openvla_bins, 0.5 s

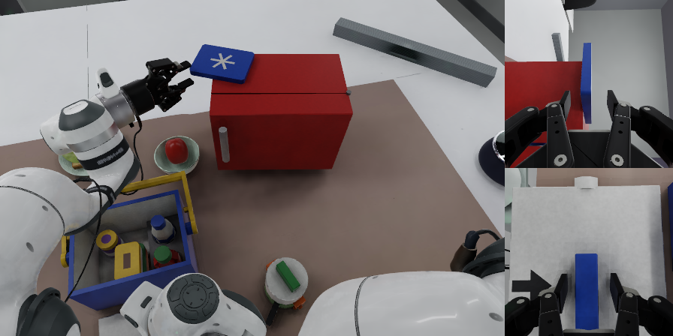R -207 381 690, -37 60 71, -26 -80 54, 50. L -161 -235 807, 77 -52 38, 3 -56 -83, 51. Camera 834, 0 -55 -83

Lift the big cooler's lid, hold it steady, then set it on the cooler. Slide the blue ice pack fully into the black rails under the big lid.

128 127 127 128 128 128 145 141 118 135 128 128 129 146
